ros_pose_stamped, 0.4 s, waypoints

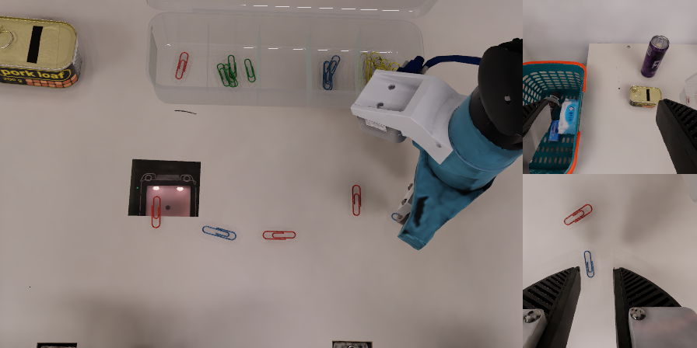R 218 -216 53, 1 4 -100, 84 -54 -2, 27. L 213 290 338, 80 0 -60, 1 -100 2, 94. Camera 7 -11 699, 34 -7 -94, -1 -100 7
right_pose: {position: {x: 0.2183, y: -0.2156, z: 0.0534}, orientation: {x: -0.878, y: -0.478, z: -0.012, w: 0.016}}
right_gripper: {position: 0.0273}
left_pose: {position: {x: 0.2132, y: 0.2897, z: 0.3384}, orientation: {x: 0.894, y: 0.011, z: 0.447, w: 0.007}}
left_gripper: {position: 0.0938}

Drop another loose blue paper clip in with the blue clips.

right_pose: {position: {x: 0.2029, y: -0.2233, z: 0.0501}, orientation: {x: -0.858, y: -0.514, z: 0.006, w: 0.024}}
right_gripper: {position: 0.0277}
left_pose: {position: {x: 0.2133, y: 0.2896, z: 0.3384}, orientation: {x: 0.894, y: 0.011, z: 0.447, w: 0.007}}
